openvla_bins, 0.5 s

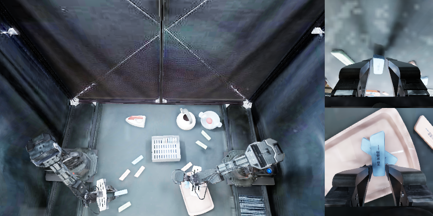R 174 425 1148, -4 45 89, 19 -87 45, 21. L -259 476 1129, 47 31 83, -25 -85 46, 20. Camera 1252, 1 -44 -90

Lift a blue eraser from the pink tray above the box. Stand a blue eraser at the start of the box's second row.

122 102 123 130 78 142 0 142 115 105 87 125 95 0
